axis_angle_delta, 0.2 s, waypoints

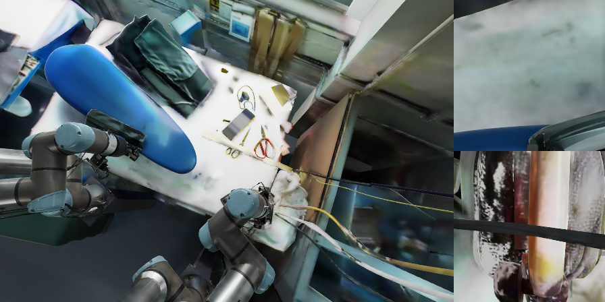R 459 -324 150, 17 -34 -93, 88 47 0, 88. L 313 226 164, 16 0 -99, 1 100 0, 10. Camera 385 -192 984, 18 15 -97, 62 -79 0

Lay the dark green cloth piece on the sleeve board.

right position: 0.0 0.0 0.0; rotation: -0.51 -0.08 -0.86 0.1; gripper: 8.8
left position: 1.8 -0.7 0.0; rotation: -0.03 -1.00 0.00 4.7; gripper: 0.0
